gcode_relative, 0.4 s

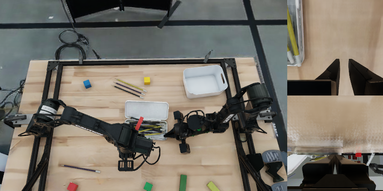R -35 -107 22, -8 87 -49, -100 -9 0, 0. L -105 69 54, 0 -1 -100, -100 0 0, 11. Camera -302 -3 1035, 42 0 -91, -2 -100 -1

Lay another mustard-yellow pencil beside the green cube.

T1 G91 G1 X0.6 Y0.1 Z-0.2
T2 G91 G1 X63.5 Y-48.3 Z-1.9 A-0.7 B-0.4 C3.3 S10.8
